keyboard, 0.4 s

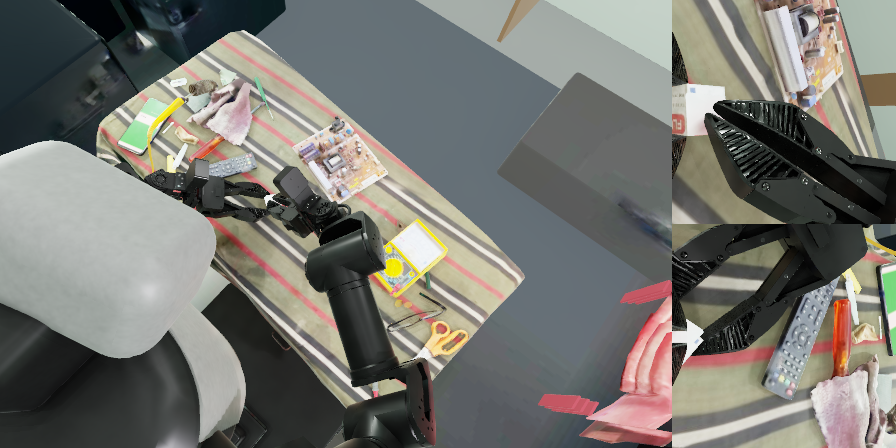R -144 901 395, -58 65 50, 65 0 76, 7. L -161 934 400, 86 50 7, 8 2 -100, 31. Camera 946, 0 94 35, 100 0 0

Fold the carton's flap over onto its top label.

R> f2 w2 x1 L> x3
